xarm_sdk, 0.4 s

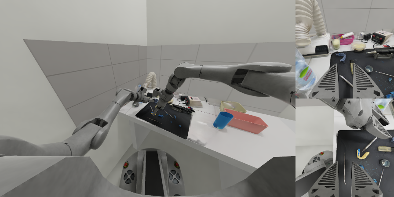R 327 -32 96, 21 33 -92, 85 -53 0, 42. L 523 -2 102, 65 -54 -53, -63 -77 0, 50. Base. Camera -239 26 561, 87 1 -50, 0 -100 -1
right.set_servo_cartesian([326.9, -32.2, 95.9, 179.8, -22.9, 58.0])
right.set_gripper_position(300)
left.set_servo_cartesian([522.9, -1.7, 101.7, 179.9, -57.9, -39.3])
left.set_gripper_position(351)
base.move(0.0, 0.0, 0.0)

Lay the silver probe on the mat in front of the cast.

finish()
